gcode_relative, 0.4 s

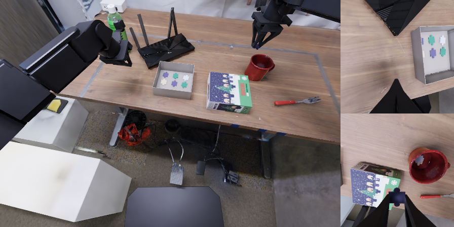R 705 -291 173, -3 3 -100, 7 -100 -3, 22. L 667 174 117, 30 -34 -89, -29 -92 26, 0. Base. Camera 219 24 516, 50 0 -87, -1 -100 0

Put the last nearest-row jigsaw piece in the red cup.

T1 G91 G1 X22.8 Y-68.0 Z-11.7 A-0.7 B-2.7 C-1.4 S18.4
